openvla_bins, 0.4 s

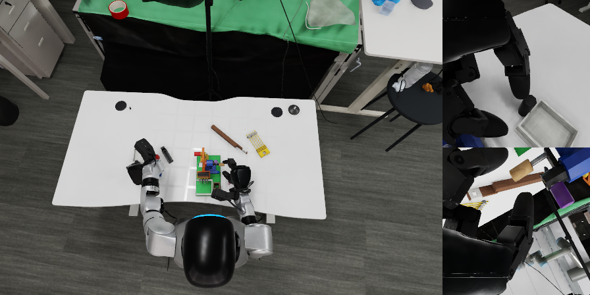R 16 84 1049, -50 -35 79, -1 -91 -41, 38, tips 3 62 135, 1 109 129, -42 45 65. L -353 73 1088, -10 -13 99, 97 -22 7, 31, tips 14 -65 127, 12 -104 132, -36 -43 61. Camera 1091, 0 -36 -93

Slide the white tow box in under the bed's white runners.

128 128 128 128 128 128 113 128 128 128 128 128 128 128 128 128 122 127 123 129 133 140 73 128 128 128 128 128 128 128 128 128
